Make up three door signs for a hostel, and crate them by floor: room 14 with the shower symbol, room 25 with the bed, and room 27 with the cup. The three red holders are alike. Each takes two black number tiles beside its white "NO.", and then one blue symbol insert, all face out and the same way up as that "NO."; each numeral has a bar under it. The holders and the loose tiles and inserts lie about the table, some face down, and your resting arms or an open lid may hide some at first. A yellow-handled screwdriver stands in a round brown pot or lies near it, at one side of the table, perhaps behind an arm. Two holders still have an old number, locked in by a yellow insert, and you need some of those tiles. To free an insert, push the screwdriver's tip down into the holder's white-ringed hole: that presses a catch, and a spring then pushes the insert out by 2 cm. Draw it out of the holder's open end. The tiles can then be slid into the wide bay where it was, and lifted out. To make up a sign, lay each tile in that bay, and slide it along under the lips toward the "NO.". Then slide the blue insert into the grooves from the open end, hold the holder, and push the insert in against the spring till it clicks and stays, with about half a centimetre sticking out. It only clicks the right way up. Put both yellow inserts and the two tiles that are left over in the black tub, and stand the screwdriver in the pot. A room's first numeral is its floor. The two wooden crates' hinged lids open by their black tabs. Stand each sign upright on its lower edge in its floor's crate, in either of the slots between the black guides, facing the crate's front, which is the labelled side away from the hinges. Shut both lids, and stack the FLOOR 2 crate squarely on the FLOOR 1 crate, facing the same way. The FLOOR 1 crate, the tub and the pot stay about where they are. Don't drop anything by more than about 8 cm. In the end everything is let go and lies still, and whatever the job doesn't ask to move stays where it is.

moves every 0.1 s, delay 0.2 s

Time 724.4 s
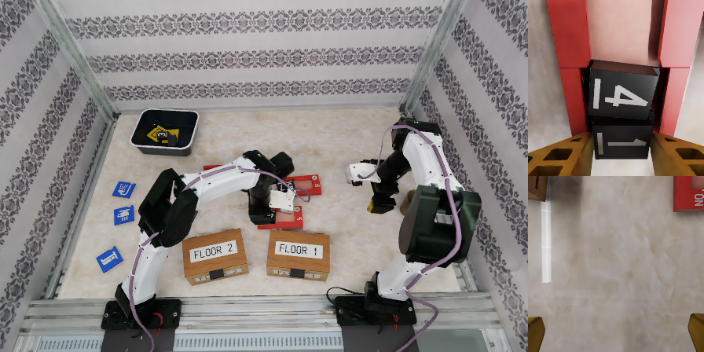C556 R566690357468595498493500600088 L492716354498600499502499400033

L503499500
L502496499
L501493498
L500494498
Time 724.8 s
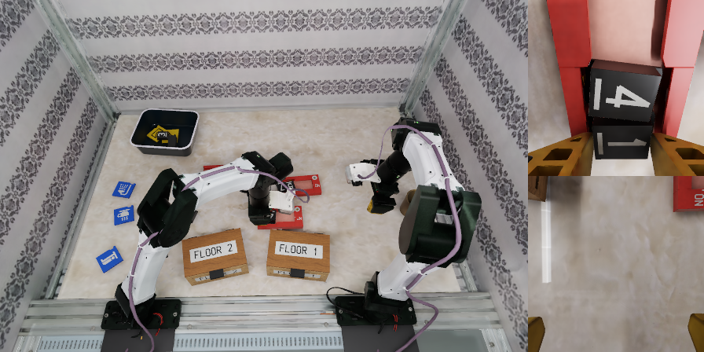C556 R566690357468595498493500600088 L492715355500600500502500400033

L500495498
L500496498
L500497498
L499497498
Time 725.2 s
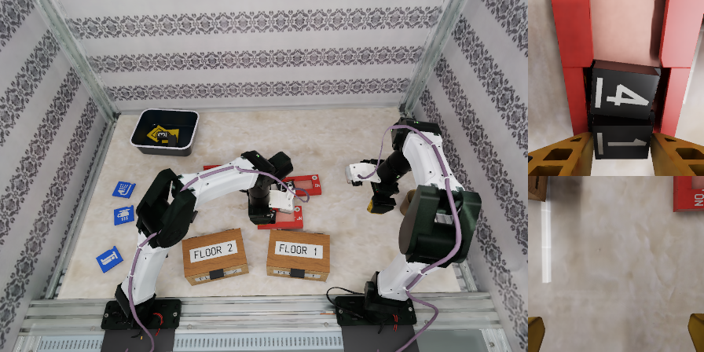C556 R566690357468595498493500600088 L492715355500600500502500400033

L499497498
L499497498
L500497499
L501497500
L501497501
L501498501
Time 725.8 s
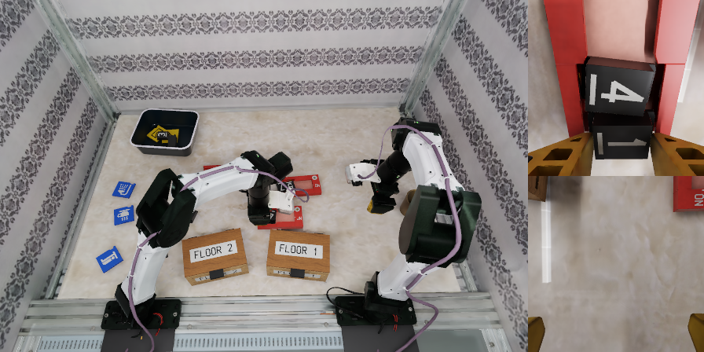C556 R566690357468595498493500600088 L492715354500600499502499400033

hold
hold
L495489496498501503500
L490478491496501505500
L485461499497503504500
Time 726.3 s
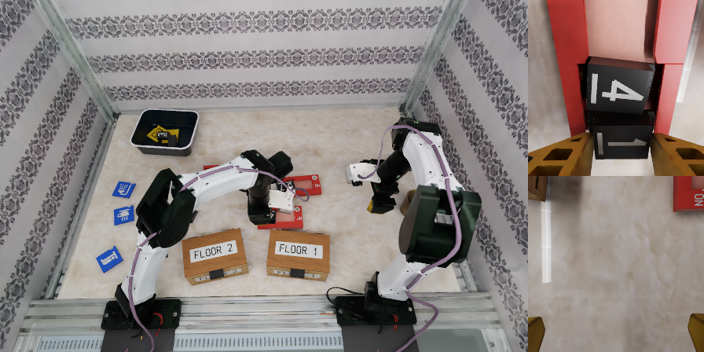C556 R566690357468595498493500600088 L492714354500600498502498400033

L481450507498504503500
L474461519499504502500
L468478526499504501500
L464496527498505502500
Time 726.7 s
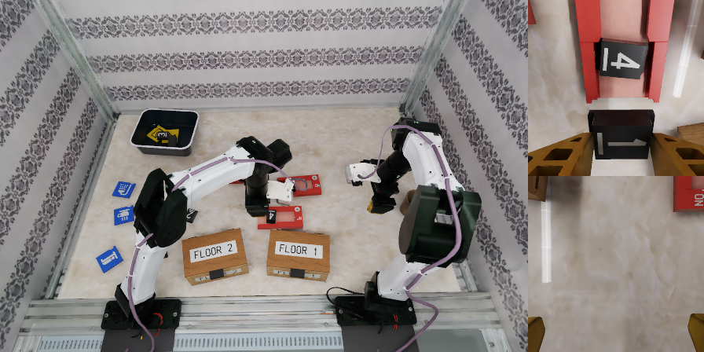C556 R566690357468595498493500600088 L490699358501600500501500400033

L474505519498506503500
L477505520499506502500
L477505522499505502500
L472506526498505502500
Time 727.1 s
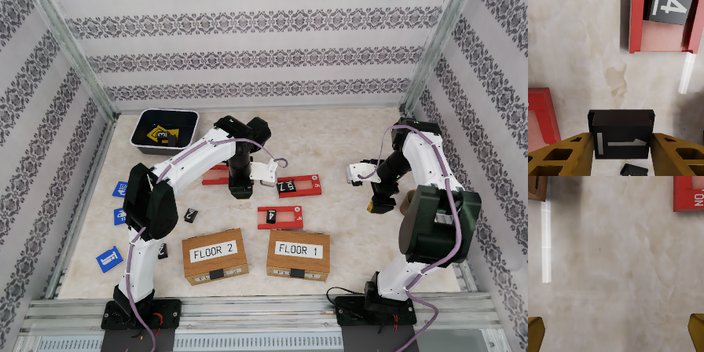C556 R566690357468595498493500600088 L480696366500600499502499400033

L476508522497503503500
L474513522496503504500
L474519521494504505500
L470522523493504505500
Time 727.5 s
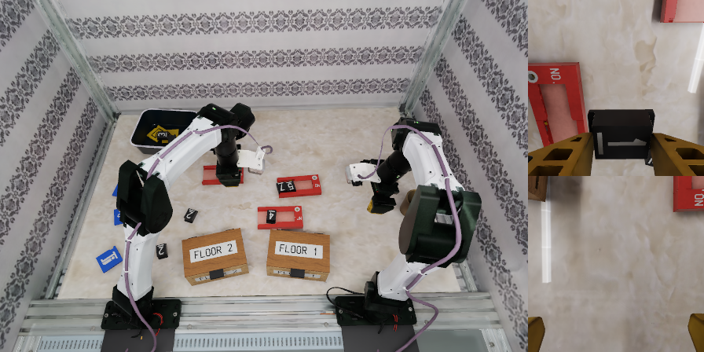C556 R566690357468595498493500600088 L472692375503600503502503400033

L476522518493504505500
L476521521495503504500
L479521524497503503500
L477521531498502502500
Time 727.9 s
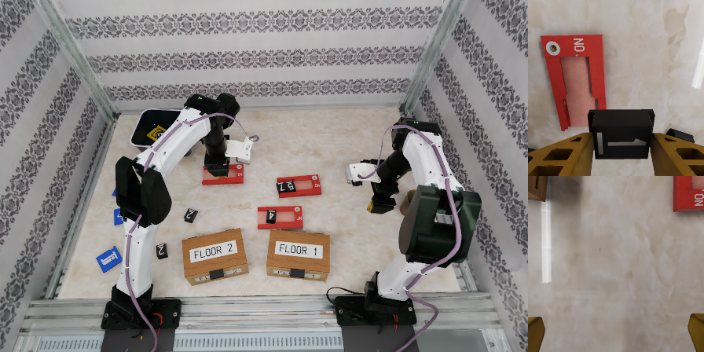C556 R566690357468595498493500600088 L463691383502600502502502400033

L480522527497502503500
L482533523496501503500
L487541516496501503500
L490546513495501503500
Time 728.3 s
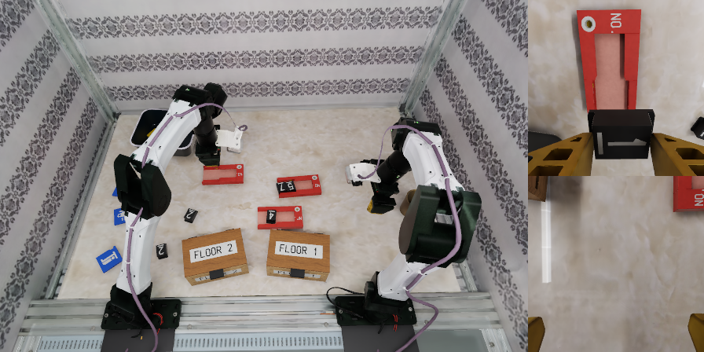C556 R566690357468595498493500600088 L455691393503600506503506400033

L493547514497501502500
L493546515497501502500
L495542511497501502500
L498540507496501502500
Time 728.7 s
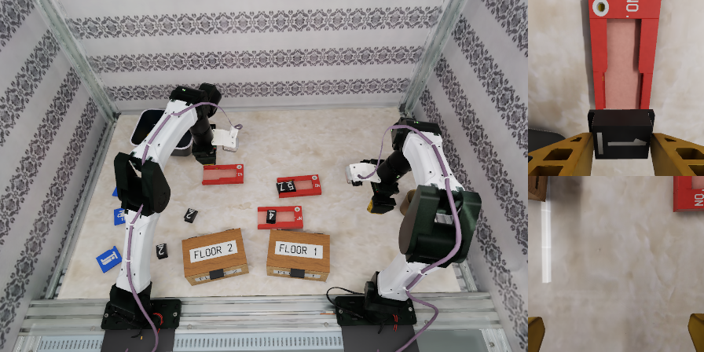C556 R566690357468595498493500600088 L453694396503600506504506400033

L499540502495502503500
L500541499494502503500
L499541498494501503500
L499540498494501503500
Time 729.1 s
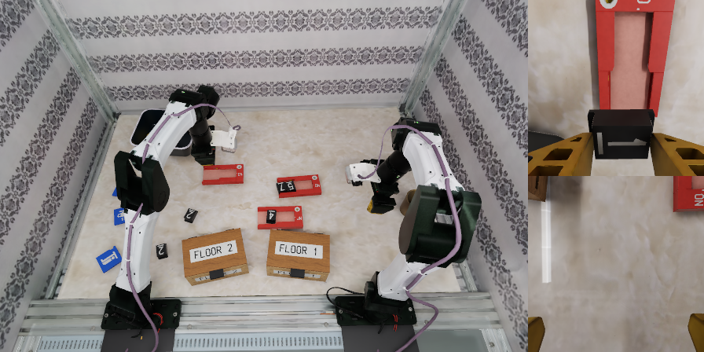C556 R566690357468595498493500600088 L452698397502600506504506400033

L499539498494501503500
L500536499495501503500
L500534499495501503500
L500533499495501503500
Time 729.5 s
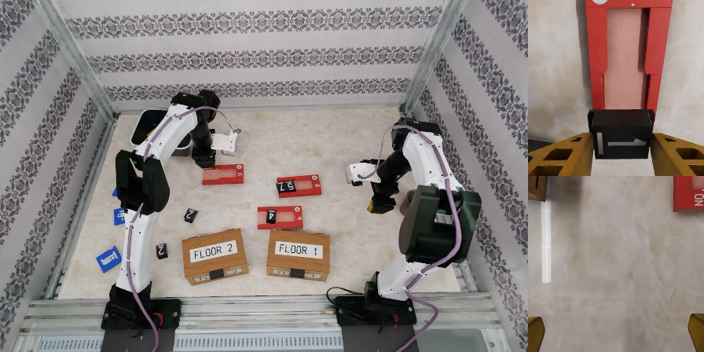C556 R566690357468595498493500600088 L452701396502600504504504400033

L500532500495501503500
L500532499495501503500
L500532499495501503500
L499528499496501502500
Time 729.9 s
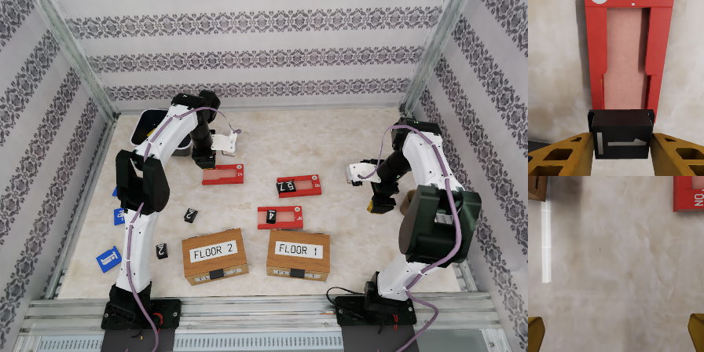C556 R566690357468595498493500600088 L452702396502600504504504400033

L499518499497501502500
L500505501
L500498502
L499497502
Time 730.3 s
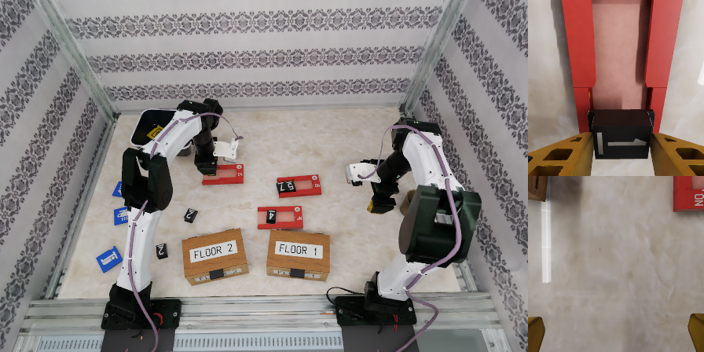C556 R566690357468595498493500600088 L451710396500600499504499400033

L499497502
L500497502
L499497502
L499497502
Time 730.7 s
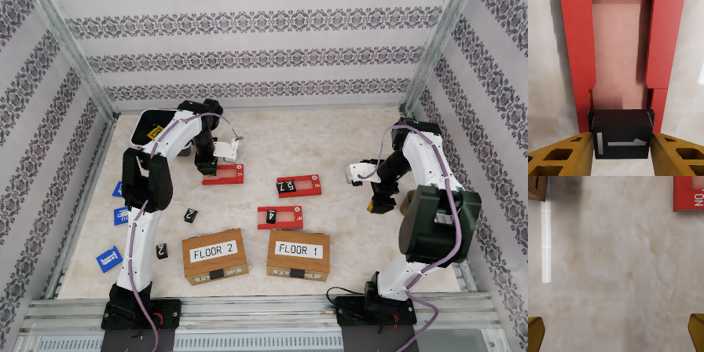C556 R566690357468595498493500600088 L451710396500600499503499400033

L500497501
L500497501
L500498500
hold
L499501498
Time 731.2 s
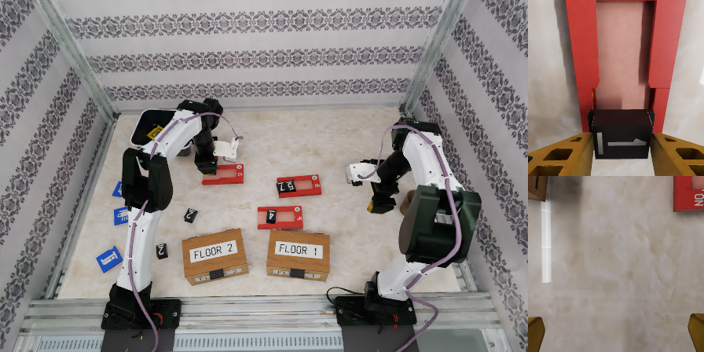C556 R566690357468595498493500600088 L451709396500600500503500400033

L499501498
L499501497
L501504497
L502507496499501501500
L503509496
L502512496
L502515496
L503515497499501501500
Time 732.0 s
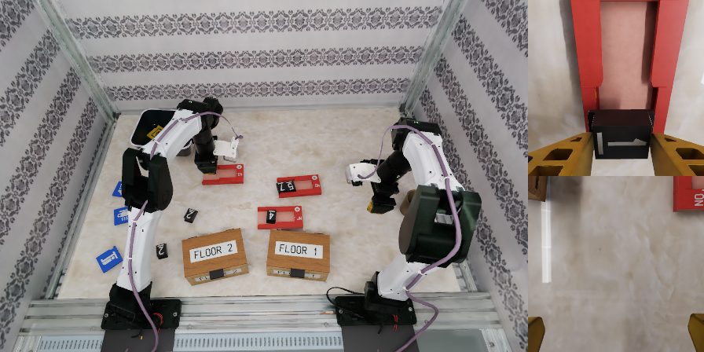C556 R566690357468595498493500600088 L451709396500600500503500400033

L504511498
L504508499
L504508499
L504508499
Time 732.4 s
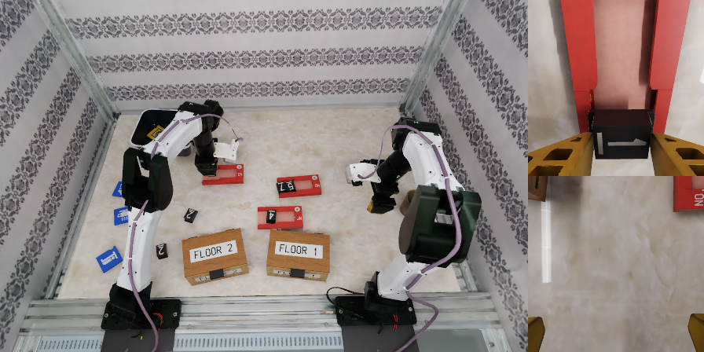C556 R566690357468595498493500600088 L451711396499600500503500400033

L504508498
L503508498
L502506498
L500503500
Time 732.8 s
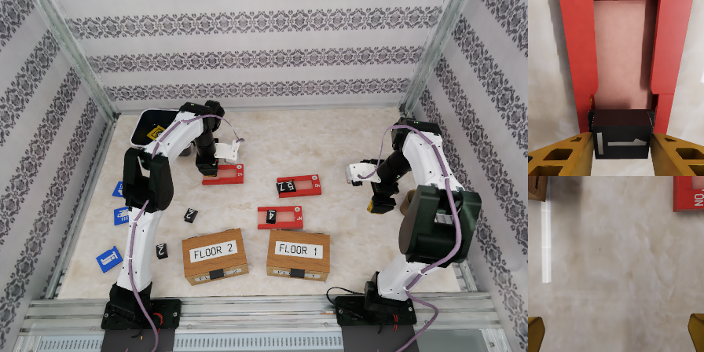C556 R566690357468595498493500600088 L452712396499600500503500400033

hold
hold
hold
hold
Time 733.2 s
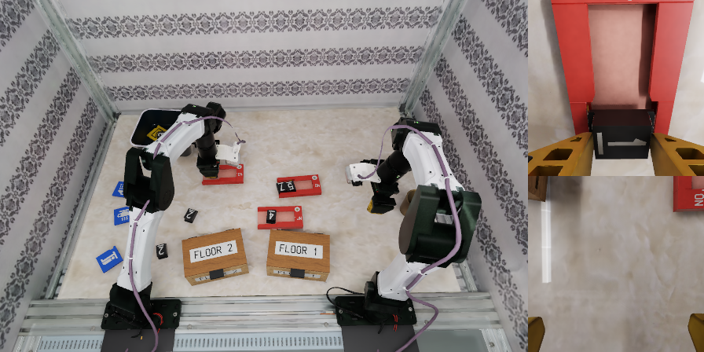C556 R566690357468595498493500600088 L452713396499600500502500400033

L499503499
L499506500
L500505500
L500505501
L500506502
L500505501
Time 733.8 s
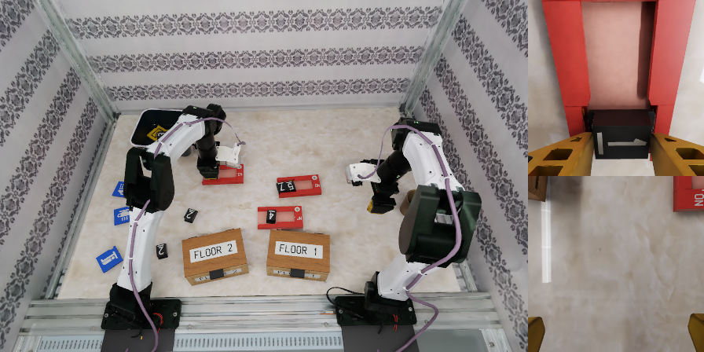C556 R566690357468595498493500600088 L452715395499600499502499400033

L500502502
hold
hold
hold
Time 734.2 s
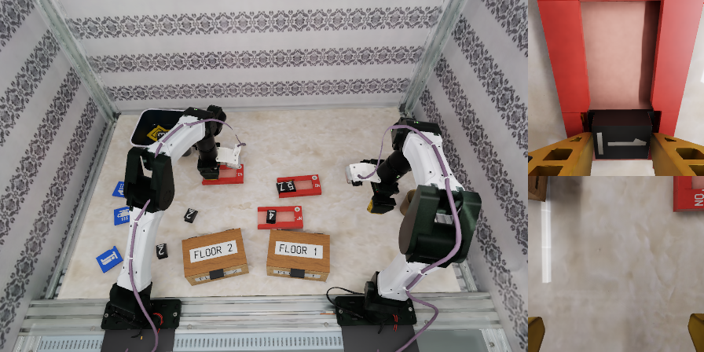C556 R566690357468595498493500600088 L452716396499600499502499400033

hold
hold
L500500500500499500514
L500500500500499500513
L500500500500500500509
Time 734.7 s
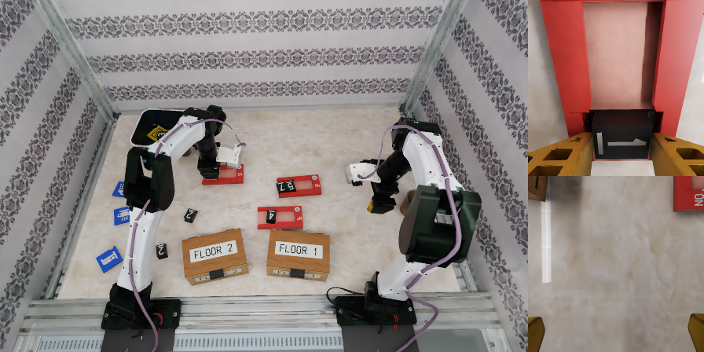C556 R566690357468595498493500600088 L452716396499600499502499400037

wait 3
L499489494497500500500
L499478489495500500500
L506457489498500494500
L514438492502500488500
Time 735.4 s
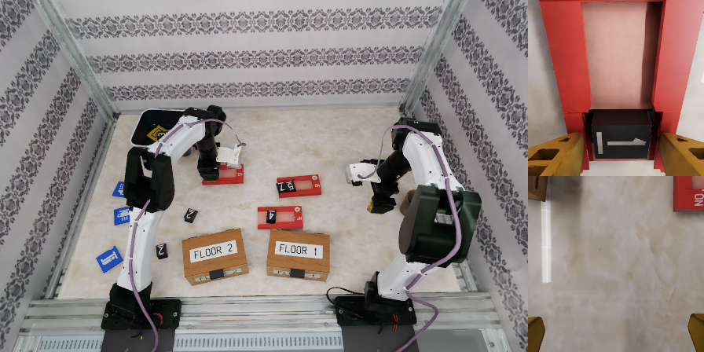C556 R566690357468595498493500600088 L452715395499600498502498400045

L531434482505501481517
L546428473509501475517
L541437475508501478509
L543451475507502479500
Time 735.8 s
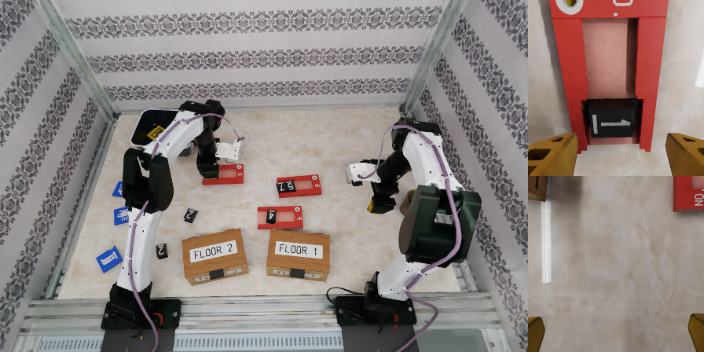C556 R566690357468595498493500600088 L456705392507600499502498400062

L542468477505501480500
L540478470503501481500
L536475477504501483500
L539469480506502481500
